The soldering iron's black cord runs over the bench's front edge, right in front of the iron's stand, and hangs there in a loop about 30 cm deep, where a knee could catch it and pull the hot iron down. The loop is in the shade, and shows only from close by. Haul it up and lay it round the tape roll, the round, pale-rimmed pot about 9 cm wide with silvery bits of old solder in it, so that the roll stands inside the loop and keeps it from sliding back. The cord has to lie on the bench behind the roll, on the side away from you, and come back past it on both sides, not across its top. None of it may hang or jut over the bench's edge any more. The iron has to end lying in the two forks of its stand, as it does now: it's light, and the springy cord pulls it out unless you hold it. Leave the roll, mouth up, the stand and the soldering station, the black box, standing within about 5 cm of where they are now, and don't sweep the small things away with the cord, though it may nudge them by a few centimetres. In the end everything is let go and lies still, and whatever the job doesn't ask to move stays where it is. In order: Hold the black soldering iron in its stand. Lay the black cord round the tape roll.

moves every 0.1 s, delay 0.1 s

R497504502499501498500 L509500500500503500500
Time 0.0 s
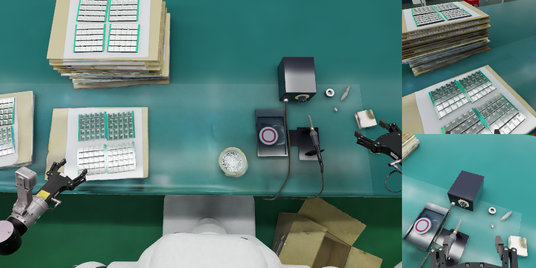C577 R611687299468559575593503537071e610687184 L398718276532558575591502459071e415682157

R495508503498502496500 L519500500500506500500
R487517507496503493493 L541501500500513499495
R482524510495505490493e502498501 L557502499500518499495
R476528510494505488490e503499505 L568502499500521498493
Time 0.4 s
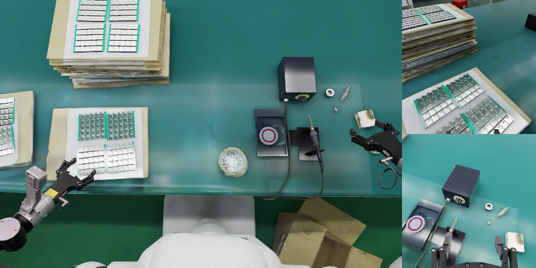C577 R609691301477564574595496532067e610687185 L408718276541557571586502449069e413681158

R476530508492504486494 L570502499500522498495e480489505
R476528506493505486491 L571502498500522499493e475489510
R477526503493505485494 L571503495499522499495
R480532495490508482492e540446517 L571502494499521498493
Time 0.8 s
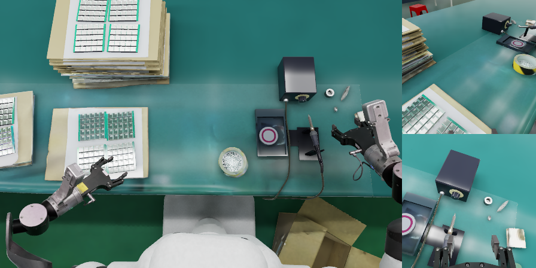C577 R601701305494571570595483526057e614684187 L436719275561556556567500426061e407679161

R478539488487509479495e536453534 L570500494500520498495
R477542481485510475492e530461549 L570500491501520499494
R478543474484512472494e526465566 L570500489501520499500
R480543468483513469493e528440586 L570500487500519498494
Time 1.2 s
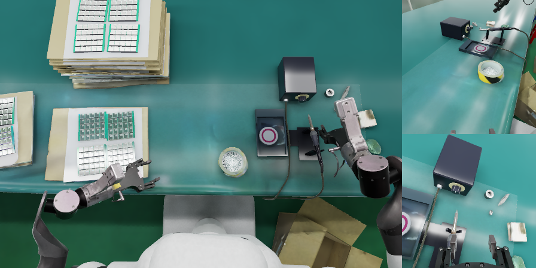C577 R595708306508576565594473520049e622674194 L463720272575555536544499410054e399680170

R486545462483510470495e526420592 L569500486500518498495
R504537460484510472500e520418581 L542499491501511499500
R524529460485513473500e514418568 L515498497501504499500
R538520464487515475500e509412561
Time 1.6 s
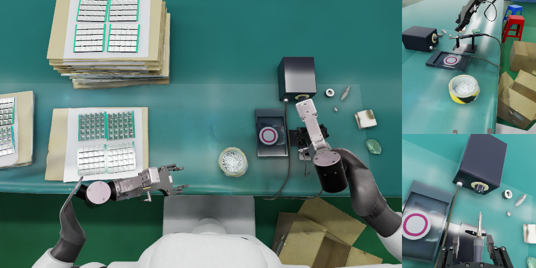C577 R579716305514579560591465524044e627665211 L484721267581554522527498404049e394685183

R543513469490517476500e499398567
R541513470490519475500e476373594 L527501493500507500500
R537515470490520473500e450363614 L554502486500513499500
R545511473491520471500e442365611 L566500482501517498493
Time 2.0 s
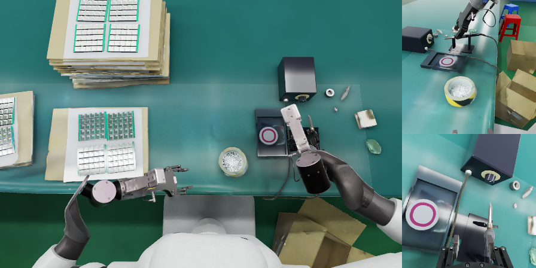C577 R573721300518582554589463526043e628655225 L490722265582554517521498402049e395687187

R568504477493521465500e438364600 L566499484501516498493
R593494485497521461500e445369578 L556498487500514498493
R607485494500521461500e454381554 L547497489500512498500
R608478502504520464500e463400533 L530499493501507499500
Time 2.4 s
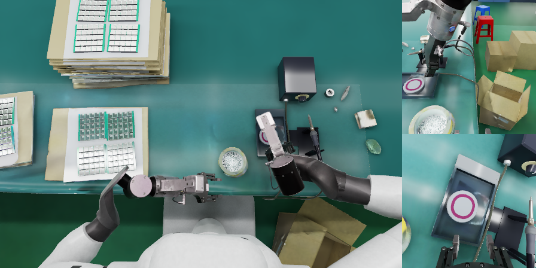C577 R562730293520588544589465530043e621644245 L513722258585553500501497400042e402699203

R591474508506516472500e474425515 L520499495500505499500
R557477509506509483500e486457503 L509500498
R518489506503503495500 L503500501
R502498501
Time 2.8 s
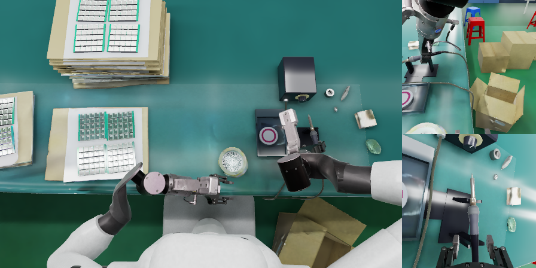C577 R586724293549577541579441515043e613622252 L520722257585552494495498400041e407703208

hold
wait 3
R502503502500499499495
R504507504500499500495
R509515507499499500493
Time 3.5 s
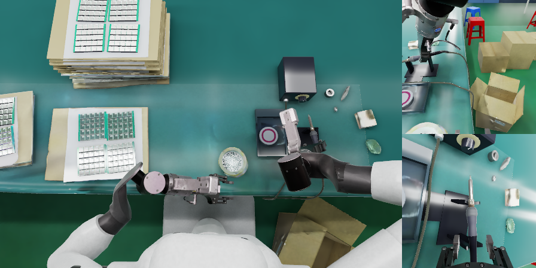C577 R587724294549576542579440515041e613623252 L520722257585552494495497400041e407703209

R514520510499500500495
R514520510500500500494e513525492
R513518508e514527490
R508514503
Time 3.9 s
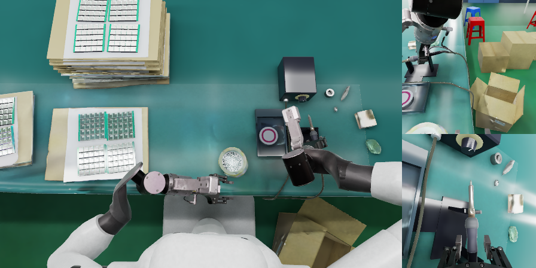C577 R592730299549576543579440516034e616628251 L520722257585552494495497400041e407703209

R505509502
R502504502499499500474e505510495
R501501501500500500474e505509495
R500501500500501500483
